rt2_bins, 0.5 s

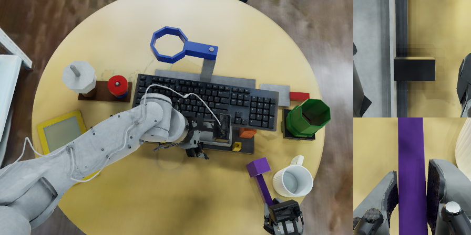R 282 -244 57, 74 34 -58, 41 -91 0, 22. L 423 -33 95, 3 -57 -82, -100 -6 0, 70. Camera 221 22 918, 31 5 -95, 16 -99 0

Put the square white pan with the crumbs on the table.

0 128 128 128 128 128 128 255 129 128 119 128 128 128 106
